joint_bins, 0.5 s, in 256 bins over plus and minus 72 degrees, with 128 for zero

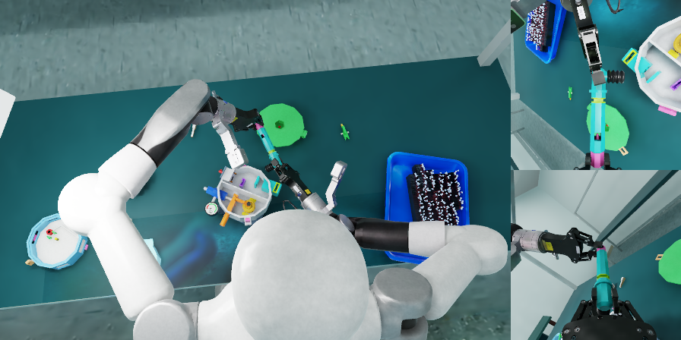R joints 46 54 -96 -117 100 -48 -7, 426 -40 214, 84 54 4, 36 -50 -78, 22. L joints -101 28 107 -68 -4 -37 -43, 540 14 250, 15 -57 -81, -17 79 -59, 19. Camera 8 51 1260, 36 -2 -93, -9 -100 -1

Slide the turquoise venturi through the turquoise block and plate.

128 128 128 128 128 128 128 0 128 128 128 127 128 129 128 123
